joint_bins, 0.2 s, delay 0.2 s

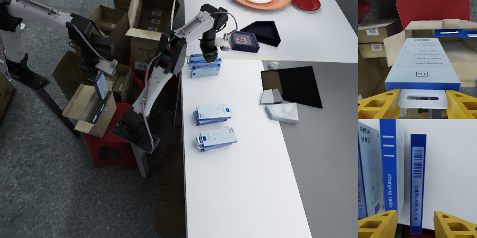R joints -11 139 139 -83 6 37, 483 -426 125, 11 -13 -99, -75 -66 0, 34. L joints -69 114 95 -75 -1 9, 137 -27 106, -1 7 -100, -97 -23 -1, 40. Camera -275 -604 865, 46 17 -87, 47 -88 7

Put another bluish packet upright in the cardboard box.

128 126 109 141 127 128 90 128 129 121 135 128 128 95
